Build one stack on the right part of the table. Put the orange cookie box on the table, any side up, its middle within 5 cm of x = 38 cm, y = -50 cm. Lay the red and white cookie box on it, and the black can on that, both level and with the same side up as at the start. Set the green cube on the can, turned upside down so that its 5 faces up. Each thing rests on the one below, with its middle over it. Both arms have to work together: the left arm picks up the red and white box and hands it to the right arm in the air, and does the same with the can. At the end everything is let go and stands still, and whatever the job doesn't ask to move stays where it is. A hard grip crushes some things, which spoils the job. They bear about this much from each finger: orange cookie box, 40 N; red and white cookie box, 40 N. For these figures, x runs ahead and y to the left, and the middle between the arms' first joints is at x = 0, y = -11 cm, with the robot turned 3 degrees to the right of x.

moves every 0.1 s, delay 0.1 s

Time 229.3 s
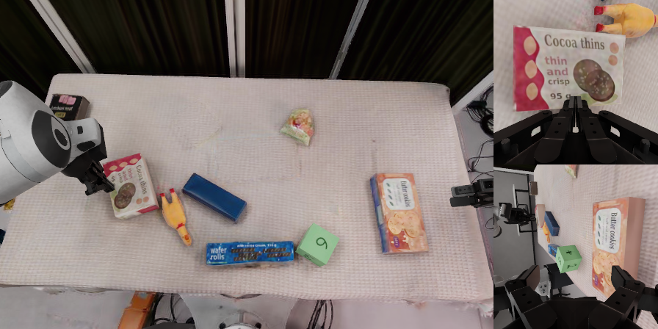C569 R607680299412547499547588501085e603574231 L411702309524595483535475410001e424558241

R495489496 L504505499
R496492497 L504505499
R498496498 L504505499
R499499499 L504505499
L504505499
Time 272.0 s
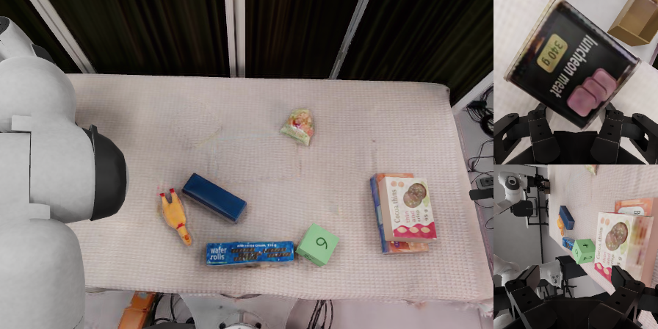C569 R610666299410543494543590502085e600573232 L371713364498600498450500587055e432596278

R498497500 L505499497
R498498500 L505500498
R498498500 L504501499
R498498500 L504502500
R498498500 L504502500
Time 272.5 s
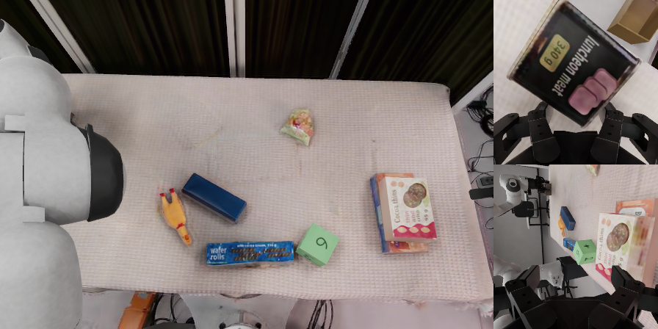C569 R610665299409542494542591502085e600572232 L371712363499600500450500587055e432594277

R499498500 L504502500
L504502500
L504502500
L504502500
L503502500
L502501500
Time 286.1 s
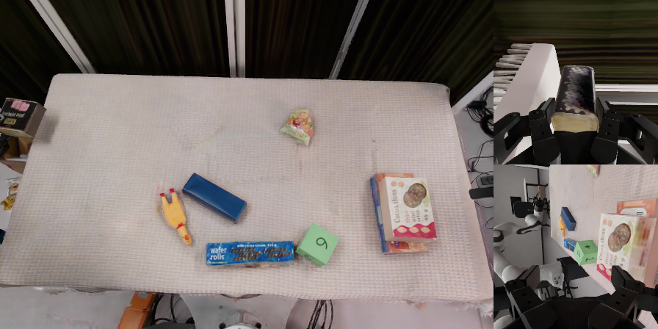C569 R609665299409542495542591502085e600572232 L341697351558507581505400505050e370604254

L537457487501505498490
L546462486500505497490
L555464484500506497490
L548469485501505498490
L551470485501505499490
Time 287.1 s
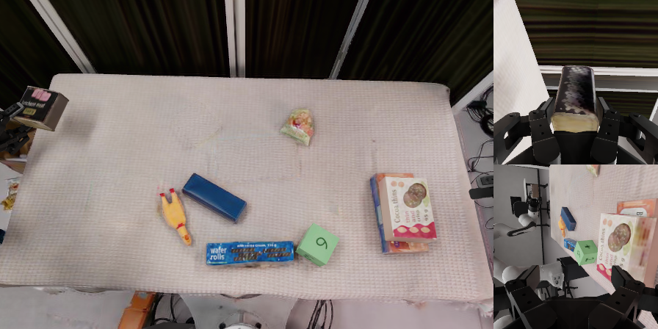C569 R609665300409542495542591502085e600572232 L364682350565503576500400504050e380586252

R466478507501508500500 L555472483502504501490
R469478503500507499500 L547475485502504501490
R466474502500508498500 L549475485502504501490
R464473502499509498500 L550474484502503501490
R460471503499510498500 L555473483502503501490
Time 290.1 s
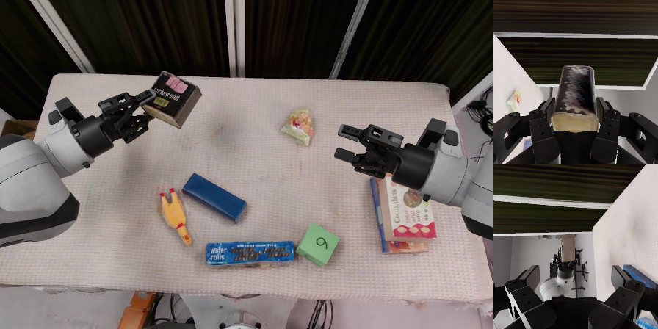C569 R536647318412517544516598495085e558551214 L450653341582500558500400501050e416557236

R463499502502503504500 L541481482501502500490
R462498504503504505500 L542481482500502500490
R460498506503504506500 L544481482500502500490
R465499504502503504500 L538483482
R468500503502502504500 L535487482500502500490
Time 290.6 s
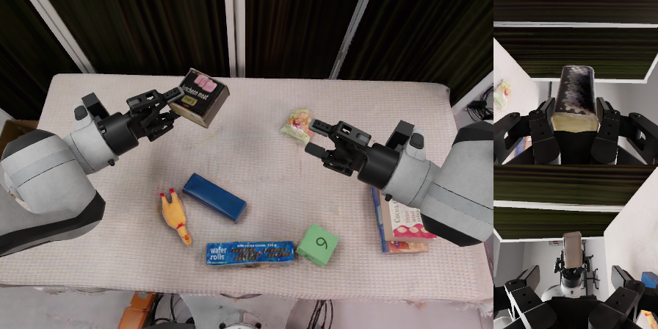C569 R522647320413509548509600496085e555551214 L465649340584500555500400500050e422555233

R473500503502502504500 L529490483
R477500504502502504500 L525493484
R479502503502501504500 L522494485500501500490
R482502503502501503500 L519494485
R484502503502501503500 L516494486
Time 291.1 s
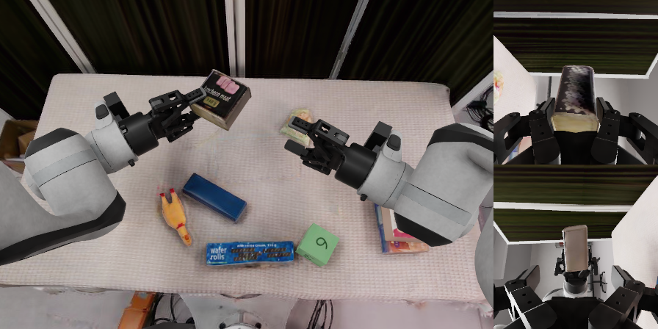C569 R513646322414504550504600498085e553551215 L475648338585500552500400501050e425554231

R486502503 L514494487
R486502503 L513494487
R486502502501500502500 L513494487
R486501503 L513494487501500501490
R489501503 L510494487
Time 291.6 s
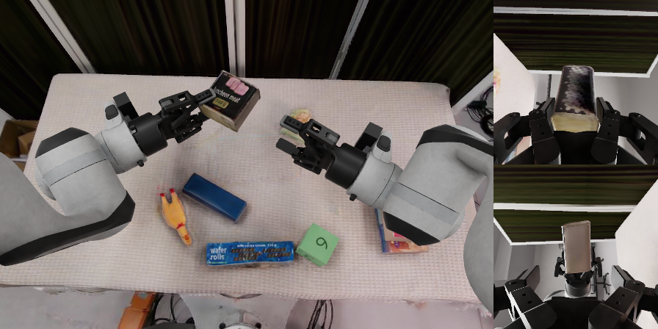C569 R510646322414502551501600498085e554551216 L479648338586500552499400501050e426554231

R491501502 L507494487
R494501502 L504494488
R495501503 L502494488
R495501503 L502494488
R495501503 L502493488
R495500503 L502493488
R495500502 L502493488
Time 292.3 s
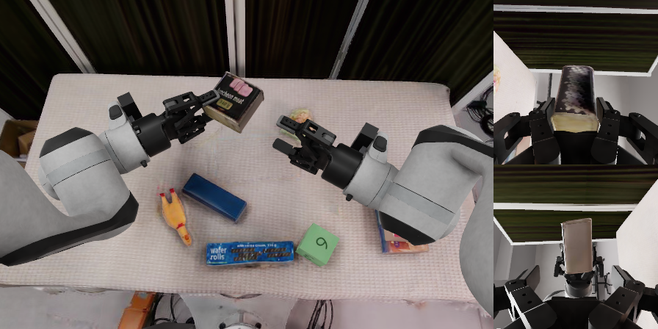C569 R508646322414501551501600498085e554551217 L481648338586500551500400502050e427554231

R495500502 L502493488
R496500502 L502494488
R497500502 L503494489
R497500502 L502495491
R497500502 L501496494
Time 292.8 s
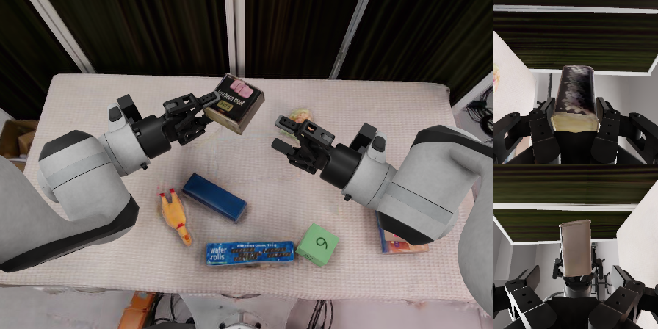C569 R508646322414501551500600499085e554551217 L481647336586501552500400501050e427553230

R498500502 L500497495
R499500502 L500498496
R500500502 L500499496
R501500502 L500499497
R501500502 L500498497
R501499502 L500498497
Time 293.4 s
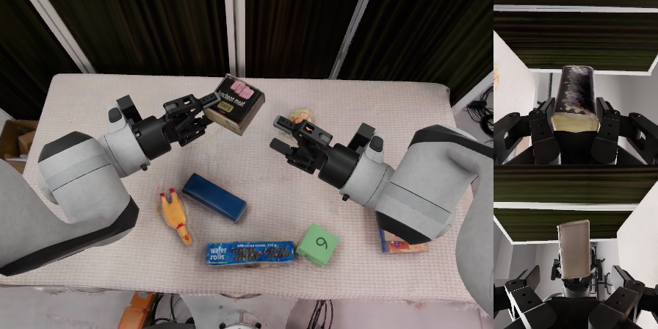C569 R507647322414501551500600499085e554551217 L481647335586501552500400501050e428553228

L500498497
L500498497
L500498497
L501498497
L501499497
L500499498
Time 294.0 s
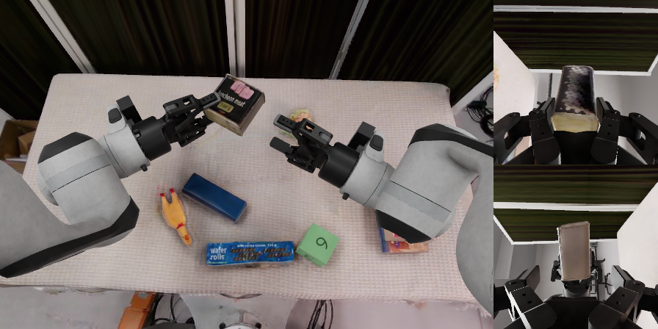C569 R507646323414501551500600499085e554551218 L481647335586501552500400501050e428553228

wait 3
R499500502
R498500504
R488500511
R480500516
R480500515
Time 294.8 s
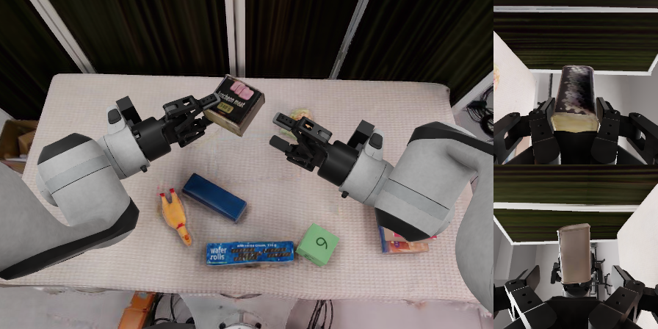C569 R506646324414501551501600499085e554551218 L481647335585501552501400501050e428552228

R478501514
R480501512
R482501512
R484501510
R487501509
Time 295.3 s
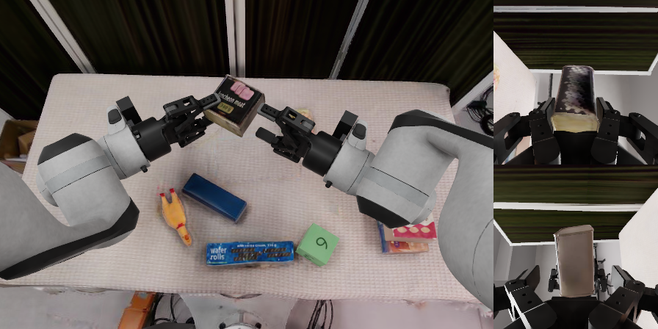C569 R499646329414501551500600499085e555552221 L481647335585501552501400500050e428552228

R489501508
R490500507
R490500507
R490500506
R490500506
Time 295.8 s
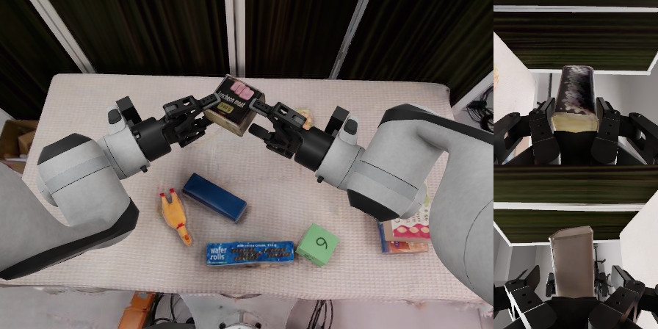C569 R496646331414501551500600499085e555553224 L481646335586500552500400500050e428552228

R493500504
R495500503
R497499502501501501460
R497499502501501501460
R497499501501500500460
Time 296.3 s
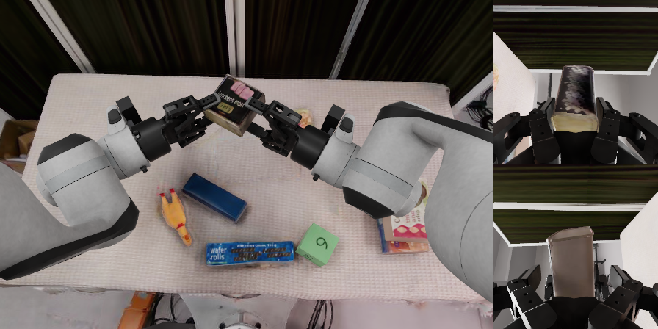C569 R495647332414501551500600499078e555553225 L481646335586500552500400500050e428552228

R497499501501500500460
R497498501501500500460
R497499500500500500460
R498500500500500500460 L503498500
R498500500500500500460 L503498500
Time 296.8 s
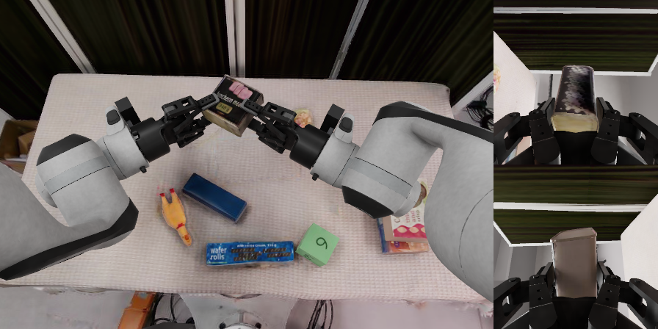C569 R494646332414500551500600499050e555553225 L480647335585501552501400500050e428552228

R498500500500500500460 L503498500
L503498500
L503498500
L503498500
L503498500
L503498500
L503498500
L503498500
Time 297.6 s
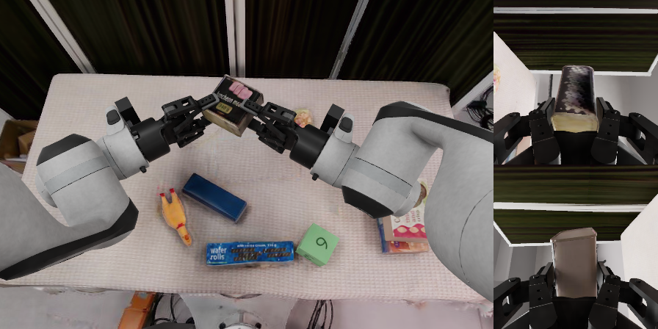C569 R494646332414500551500600500050e555553225 L480647335585501552501400500050e428552228

L503498499
L503499499
L503499499
L503499499
L503499499
L503499499
L503499499
L503499499
L503499499
L503499499
L503499499500501499535
L503499499500501499535
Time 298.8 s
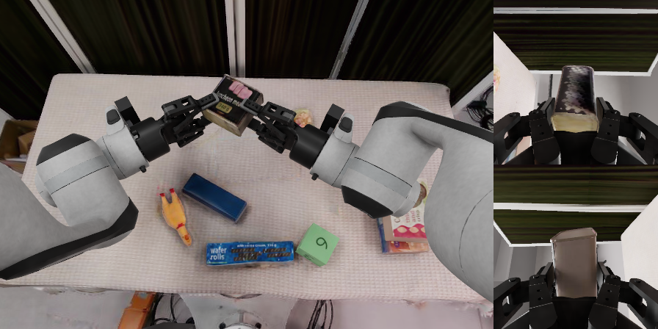C569 R494646332414500551500600500050e555553225 L480647335585501553501400500050e428552228

L503499499500501499535
L500503500499500501527
L496507502498499502518
R502497501 L493509503498498503509
R503495501 L491511504498497504500
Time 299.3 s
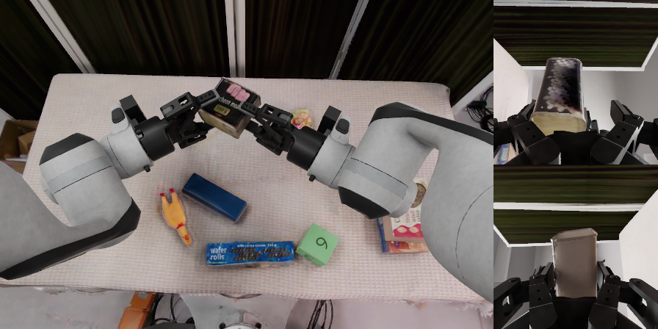C569 R493648332414501551501600498050e555554225 L484644334587496550497400498085e428552228

R503495501 L490511504498497504500
R503495501 L491511504498497504500
R503495501 L490511504498497504500
R503495501 L490511504498497504500
R503495501 L491511504498497504500
R503495501 L490511503498497504500
R511495496 L478512495499498506500
R518496491 L465513486500498508500
R520497487 L459514482500498509500
R526497481 L461518475504499515500
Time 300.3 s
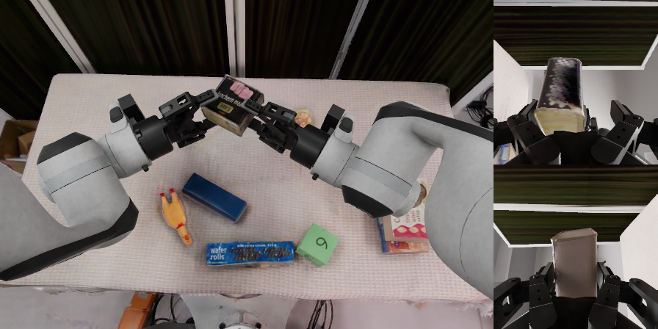C569 R495647333414501552500600499050e555554225 L483643334587496549498400497085e428552227

R529497475 L468520471507501521500
R537500473499498498490 L481522471508502523500
R542502472498497495490 L489523474508502523500
R546504473497497493490 L493525477508501523500
R534500478496498495490 L493524483505500519500
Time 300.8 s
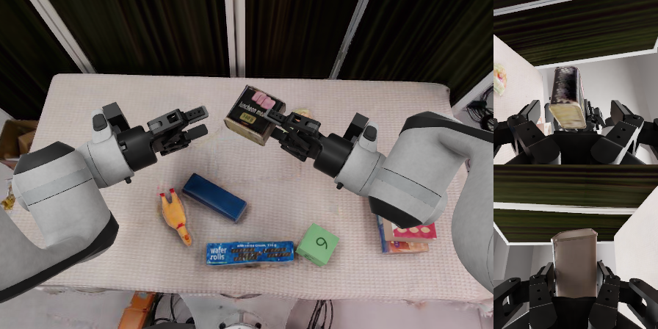C569 R507649328414504551504600500050e557553222 L478645326589505546513402486085e430550219

R533500479496497495490 L495525485504501519500
R533501477496495494490 L496526486505501520500
R538504476495494493490 L498527486506502522500
R530501480496496496490 L495524488504501518500
R533501482496497496490 L495524488505501519500
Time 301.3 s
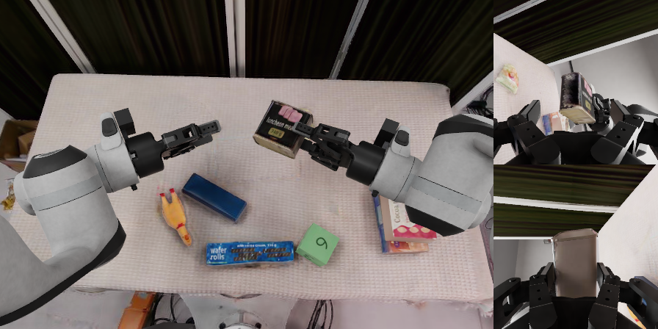C569 R522653323413514547515599498050e558552219 L482647321589515543527407477085e433550214

R534502481495496496490 L494524488506502520500
R539504479495494494490 L496526486507502522500
R530500484496496496490 L493523489504501518500
R532499486496495497490 L493523489505502518500
R533500485496494496490 L493523489506502519500
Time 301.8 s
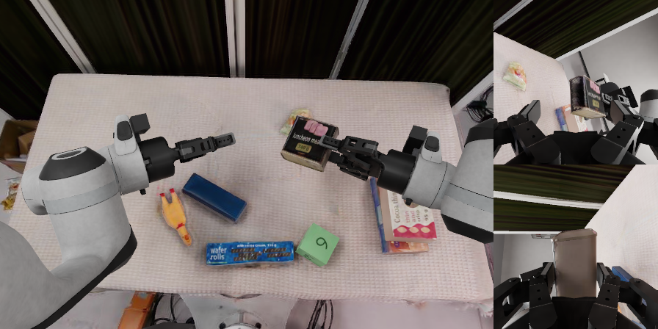C569 R535656318412522543523597496050e561552218 L487650318588524540538413467085e436550210

R539503483495492496490 L494525488507503521500
R531501488496495498490 L491523490505502518500
R533503489495495498490 L492523490505502518500
R534505488495493498490 L491523490506503519500
R539507486495492497490 L493524489507504521500
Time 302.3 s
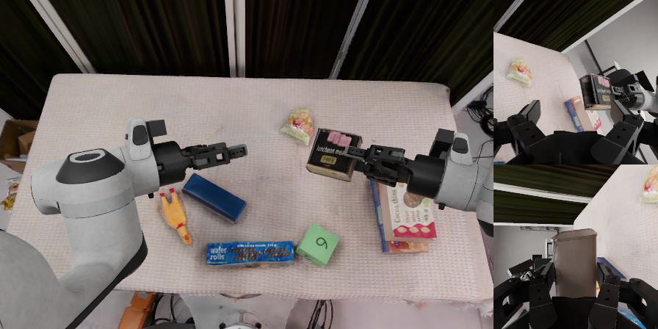C569 R547658313412530536531595496050e564552217 L492652315587532537547422458085e438550206

R531504490496494499490 L490521492506502518500
R534505491495494500490 L490521492506503518500
R535506489495492500490 L490521492507503519500
R540507487495491499490 L492522491508505520500
R531504491495493500490 L489520494506503517500
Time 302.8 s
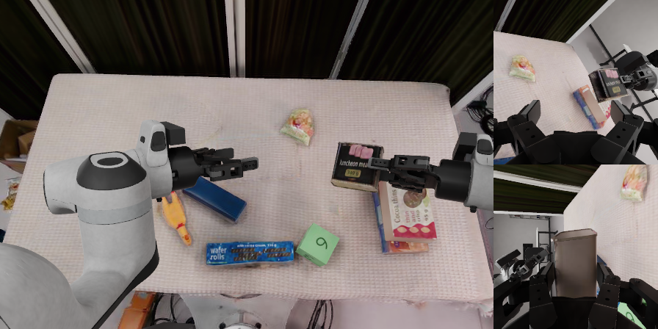C569 R560662308411537527537593496050e570554220 L496655311585541533553433448085e439550203

R534505491496493500490 L489519494506503517500
R535505489495492500490 L489519495507504518500
R541506486495490499490 L491520494508505520500
R532504490496493501490 L489517497507503517500
R534504490496493501490 L490516498507504517500
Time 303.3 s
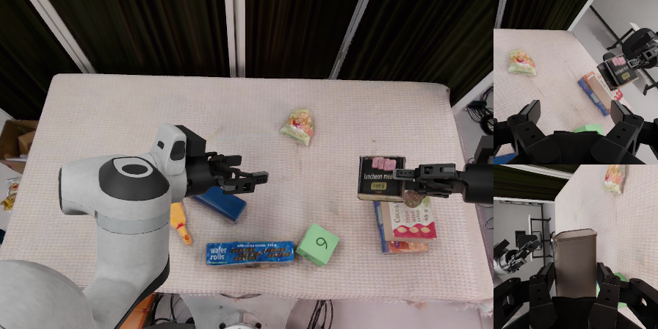C569 R574665304411541518541591497050e577557224 L501658306582550529556444439085e441550201

R536505489496491501490 L491516499508505518500
R541506486496489501490 L492517499509506519500
R532504491497492501490 L490514502508504516500
R530512492498494502490 L491514502508505517500
R528521492498494502490 L492515502509506518500
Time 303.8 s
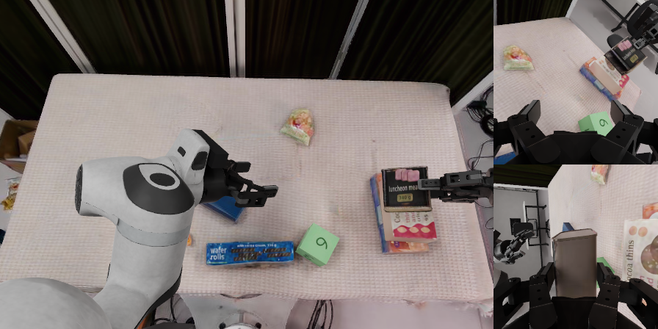C569 R587668300410544509543590497050e585561228 L505661302577558525556456430085e442550199

R526525491498494502490 L493515502509506518500
R519524494498496503490 L497516500510509520500
R511521497499497503490 L500517498511511522500
R505515498499498503490 L502518498512513523500
R502511499 L504518498512514523500
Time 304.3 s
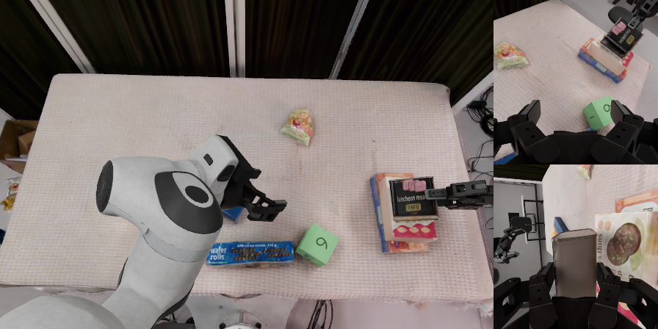C569 R594678298410543505543590498050e592567233 L510665297570569520551472419085e444551197

R502507499 L505518499512515523500
R502505499 L506518500511515522500
R502504499 L508517502510515521500
R502504499 L509516503510515520500
R502504499 L510515504510516519500
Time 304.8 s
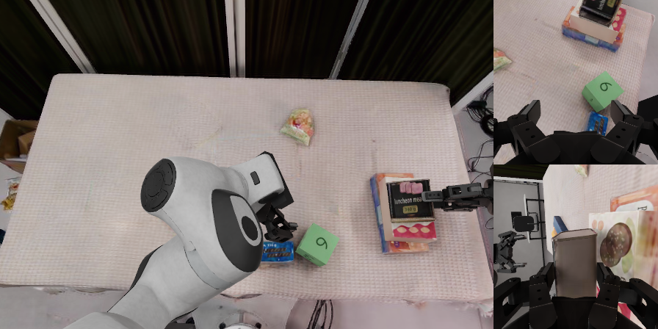C569 R594681298409541504541591498050e594569235 L517670290555582513533493406085e445551198

R502503499 L511514504510516518500
R502503499 L513513505509516517500
R502503499 L514512506509517516500
R502503499 L515511507508517515500
R502503499 L516511508508517514500
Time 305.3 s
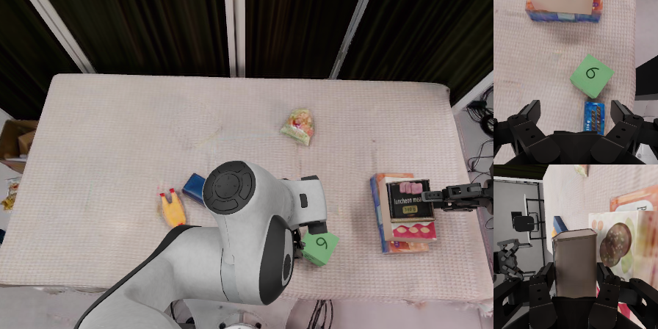C569 R594682298409541504541591498050e594570235 L523676283537593507507504400085e447551204

R502502499 L518511507507518513500
R502502499 L521511506505518512500
R502502499 L523511504503519510500
R502502499 L525511503501519509500
R502502499 L524512502499519508500
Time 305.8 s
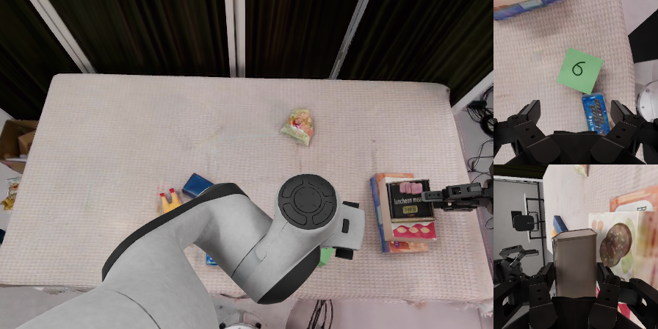C569 R594682298409541504541591498050e595570235 L529681279516599506478510403085e446552215

R502502499 L523513502497516506500
R502502499 L520513502497514505500
R502502499 L515510505498509502500
R502502499 L513509506498507502500
R502502499 L511509507499506502500
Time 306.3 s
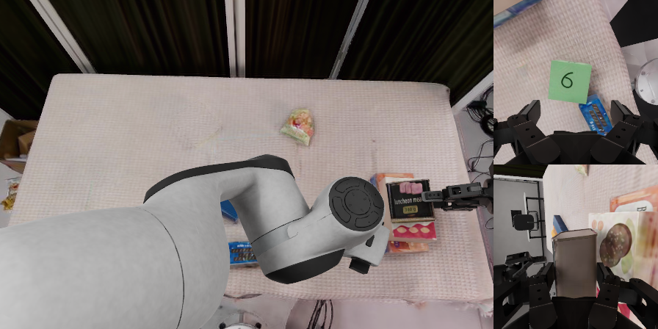C569 R594682298409541503541591498050e595570235 L534684275505600502458504409085e444555231

R501502499 L511509507500506502500
R501502499 L511509507500506502500
L511509507500507502500
L511509507499507502500
L510508509500504500500
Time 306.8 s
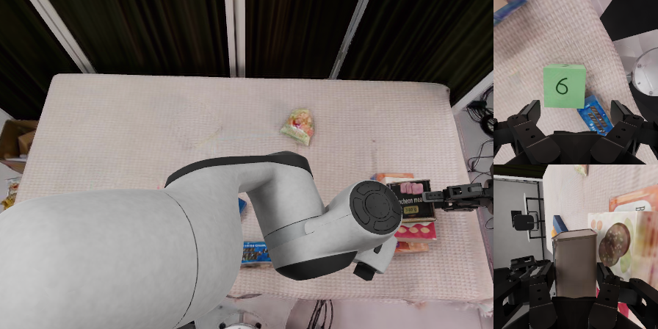C569 R594682298409541503541591498050e595570235 L535687273499600500450500413085e446557236

L509506511
L507505513
L505504513
L505504513
L505504512
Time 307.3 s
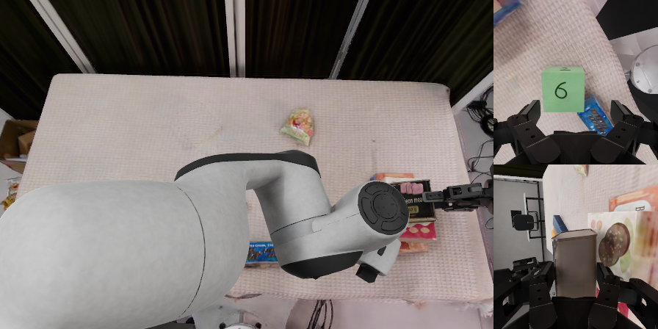C569 R594682298409541503541591498050e595570235 L536688273498600499448498415085e446558238

L505503512
L505503512
L505503512
L505503512
L505503512
L505503510
L505503507
L505503503
L504502500
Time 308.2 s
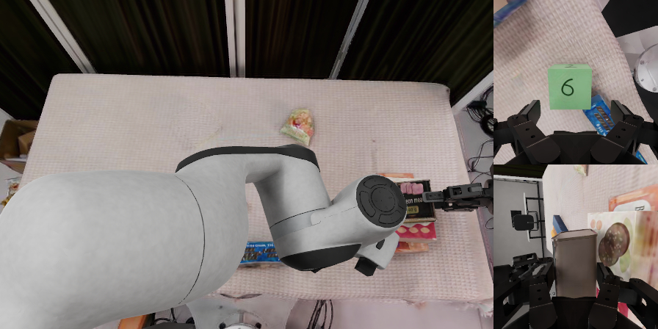C569 R594682298409541503541591498050e595570235 L536688276498600500447499415085e446559240

L504500499
L503499499
L503499500
L502499500
L502499500
L502499500
L502499500
L502499500
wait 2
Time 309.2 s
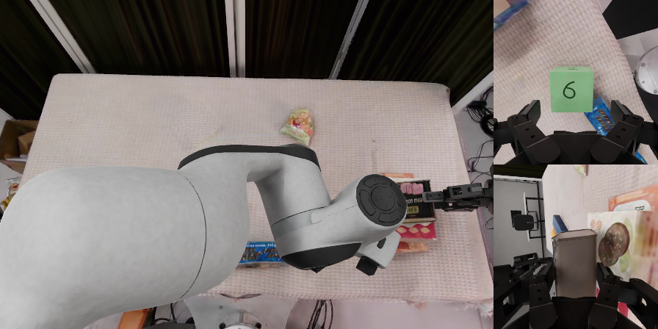C569 R594682298409541503541591498050e595570235 L538689276500600500448499415085e447560241

hold
R499501500500500499521
R499501500500500499521 L498500500
R499501500500500499521 L498500500
R497497502501501501515 L498500499
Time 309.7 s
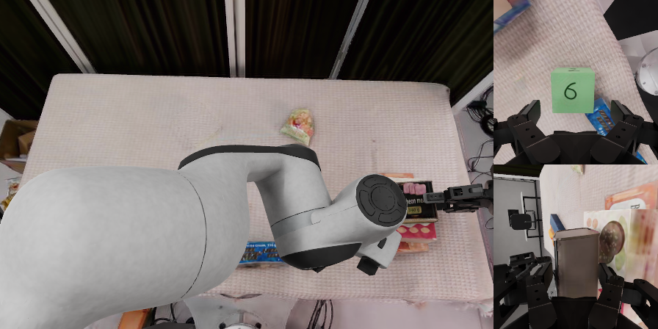C569 R595683297410543503543590498056e595570235 L538688276500600500448500415085e447560241

R494491504501501503506 L498500499
R496490504502501503500 L498500499
R496490504502501503500 L498500499
R496490504502501503500 L498500499
R496490504502501503500 L498500499
R496490504502501503500
R496490504502501503500
R496490504501502503500
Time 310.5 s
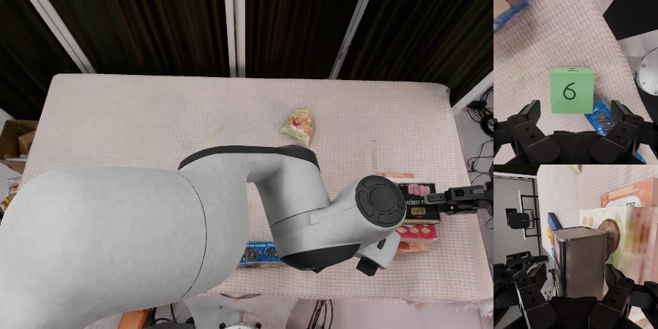C569 R595685297410544502544590498071e595571235 L538689276500600500448500415085e447560241

R499490504
R502491503
R507492502
R512493502
R516494501
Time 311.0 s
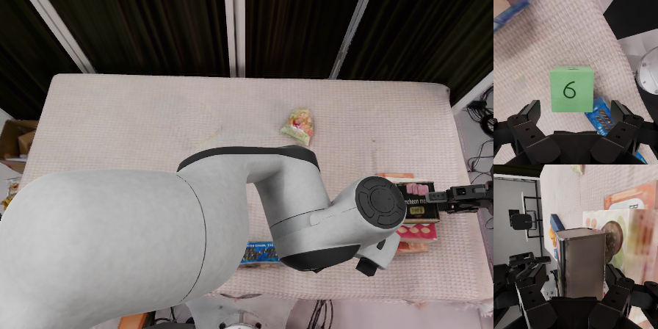C569 R595683297410542503542591498071e596571235 L538688276500600501448500415085e447560240

R518495500
R518497500
R518498499
R517498499
R516498498
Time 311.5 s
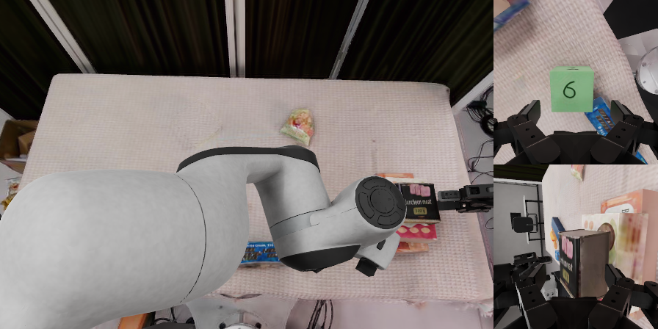C569 R601681298409542505542591498071e598572235 L538688276500600501448500415085e447559240

R515498498
R515497497
R513480497498498500500
R510464497498498499500
R509449497498498499515
